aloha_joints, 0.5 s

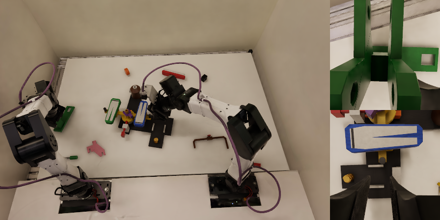R joints 39 99 70 -22 -25 -28, 296 8 118, 17 69 -70, 97 -24 0, 31. L joints 22 98 62 -34 -24 -49, 312 481 61, 15 50 -85, 96 -26 1, 51. Camera -169 -24 945, 51 -1 -86, -4 -100 -1
[0.377, 1.711, 1.084, -0.589, -0.422, -0.854, 0.62, 0.682, 1.732, 1.220, -0.384, -0.439, -0.485, 0.37]

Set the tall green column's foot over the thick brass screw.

[0.377, 1.713, 1.084, -0.589, -0.418, -0.852, 0.24, 0.682, 1.732, 1.220, -0.384, -0.439, -0.485, 0.38]
